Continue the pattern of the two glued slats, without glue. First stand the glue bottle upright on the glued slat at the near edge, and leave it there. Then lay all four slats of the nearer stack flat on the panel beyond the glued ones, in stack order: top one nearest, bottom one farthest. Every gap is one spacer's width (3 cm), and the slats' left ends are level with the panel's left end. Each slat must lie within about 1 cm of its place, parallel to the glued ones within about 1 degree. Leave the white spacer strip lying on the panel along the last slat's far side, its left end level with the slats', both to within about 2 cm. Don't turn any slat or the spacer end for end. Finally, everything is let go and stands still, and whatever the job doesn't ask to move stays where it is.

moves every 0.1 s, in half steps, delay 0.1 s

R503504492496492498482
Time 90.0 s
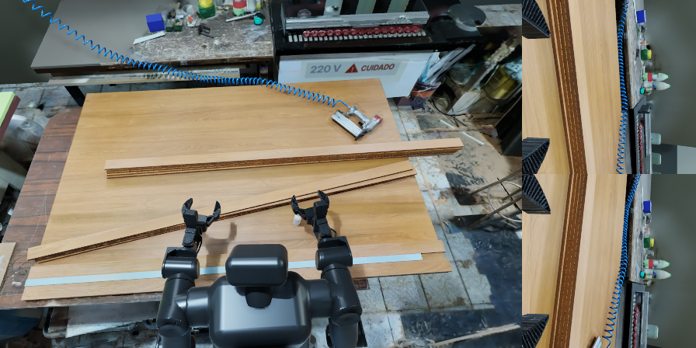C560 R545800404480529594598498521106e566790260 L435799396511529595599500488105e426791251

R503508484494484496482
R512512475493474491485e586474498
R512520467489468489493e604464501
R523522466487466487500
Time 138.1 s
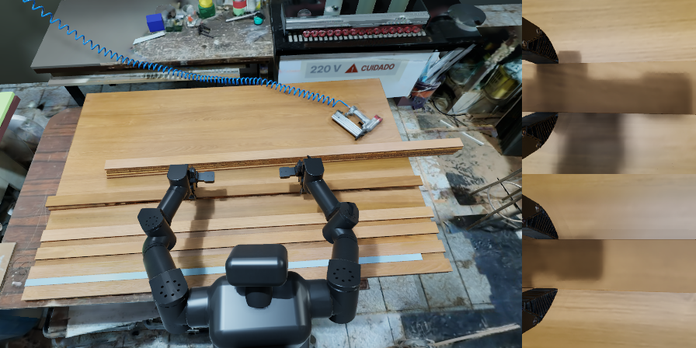C560 R548846432500600509494491599056e565758345 L411846423499599510506510401056e409753336

R502496504 L502496504
R502496504 L502496504
R500498502 L500496502
R500498502 L500496502
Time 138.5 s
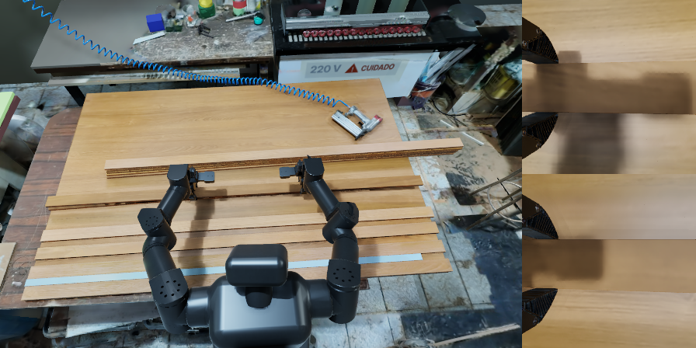C560 R548846432500600509494491599056e566758345 L411846424499599510506510401056e409753336

R503498484 L503498484
R506500468 L506498468
R510504445 L510504443
R511506431 L513504431
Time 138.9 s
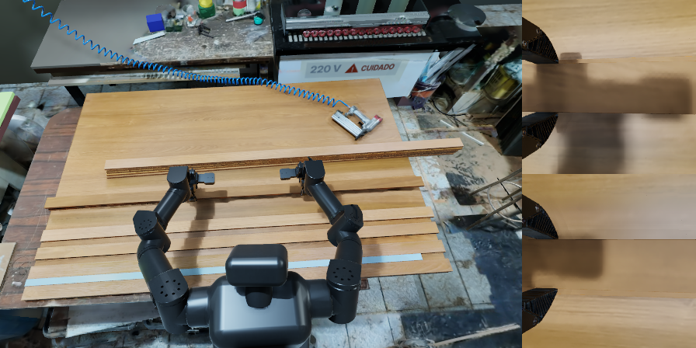C560 R549845428500599510494490599056e571760341 L412845420499599511506511401056e403753332

R507506452 L509504453
R507510460 L507510460
R507510460 L507510458
R507510464 L507512462
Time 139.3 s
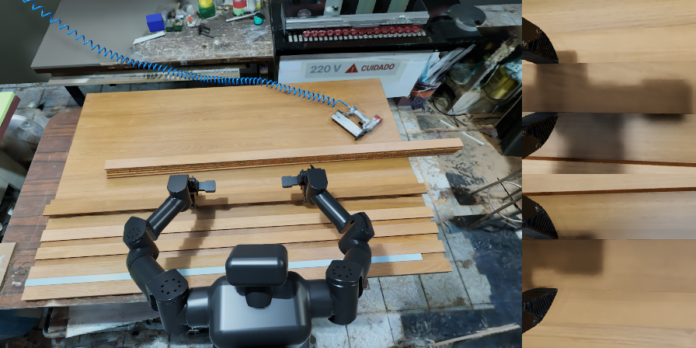C560 R551846419500599510494490599056e580765334 L414845410499599511506511401056e394755325

R504512472 L506514472
R506512476 L504514476
R503512480 L503512480
R501514488 L501514486
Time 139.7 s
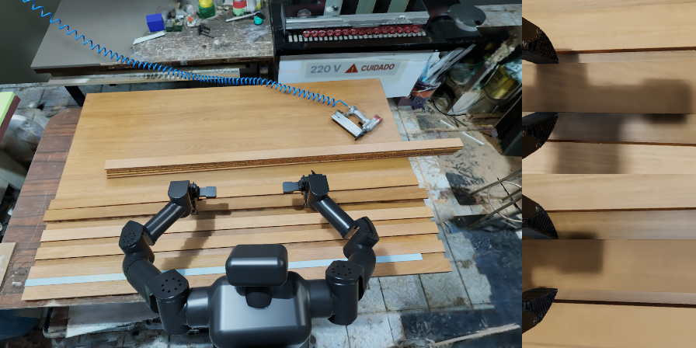C560 R552848413500600510494490599056e584766330 L415848405499599511506511401056e391756322

R501514492 L501516492
R501516490 L501518490
R500516494 L500518494
R500518496 L500518496
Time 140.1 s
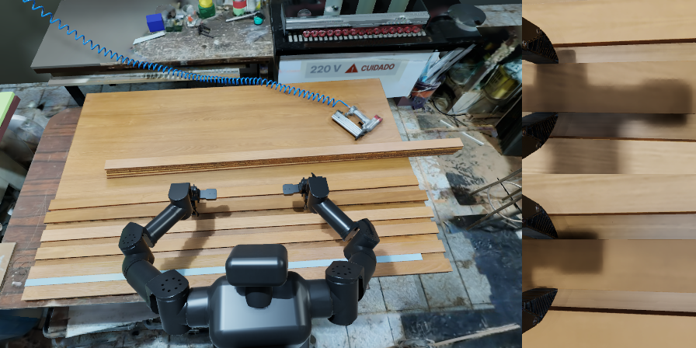C560 R552850412500599510494490599056e584767329 L415850403499599511506511401056e391757321

R500514496 L500514496
R500512496 L500512494
R500512496 L500512496
R500508496 L500510496
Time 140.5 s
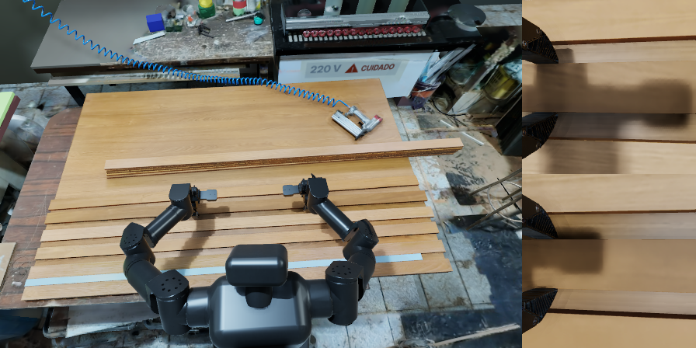C560 R552852412500599510494490599056e584768329 L415852403499599511506511401056e392757321

R500506496 L500508496
R500504496 L500506496
R500504496 L498506496
R500504496 L498506496
R500504496 L500506496
R500502498 L500504496
